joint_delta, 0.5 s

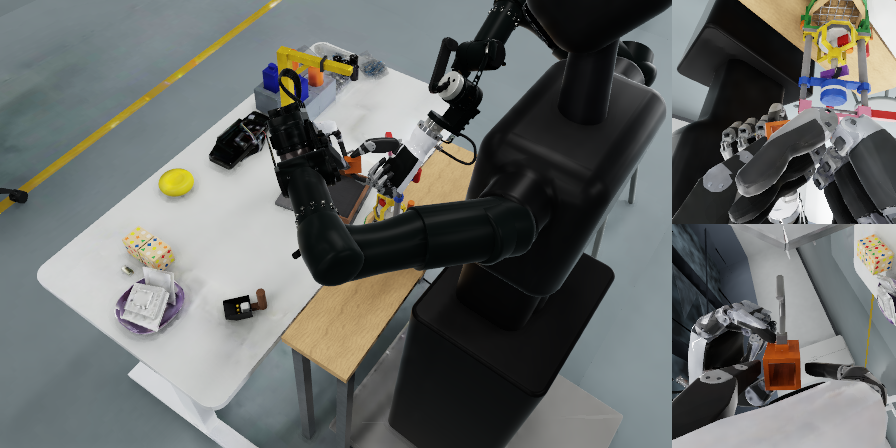R joints 105 -8 -7 104 136 -13 28, 337 137 329, 79 62 -3, -24 26 -94, 35, tips -15 116 192, -16 177 201, -26 128 150, -48 134 143, -69 139 137. L joints -87 55 -10 -91 72 -44 -15, 350 142 335, -58 -47 -66, 71 -70 -13, 26, tips 58 132 192, 60 181 201, 60 135 146, 80 139 136, 101 145 128. Camera -145 775 1143, 40 -48 -78, -77 -64 0

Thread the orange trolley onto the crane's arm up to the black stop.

R500503500491497493493465t500505499i500496500 L500500500500500500501511t500500500
